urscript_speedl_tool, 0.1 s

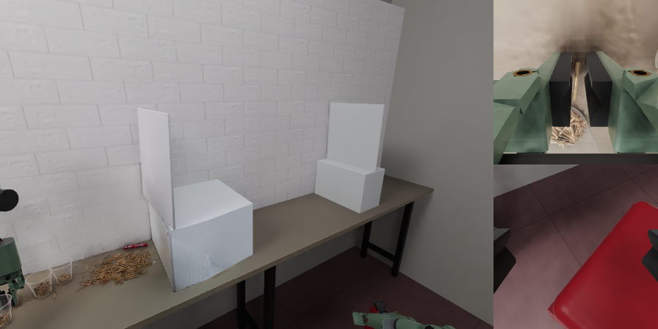R 430 753 647, 0 66 75, 100 -2 1, 75. L -705 587 551, -1 100 1, 80 0 61, 9. Base. Camera 609, 0 29 96, 100 0 0

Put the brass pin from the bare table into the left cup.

speedl(in_tool([0.000, 0.000, 0.000, 0.00, 0.00, 0.00]), a=5) # right
rq_move(0) # right
speedl(in_tool([-0.004, -0.007, 0.008, 0.02, -0.03, -0.01]), a=5) # left
rq_move(218) # left
set_base([0.000, 0.000, 0.00])
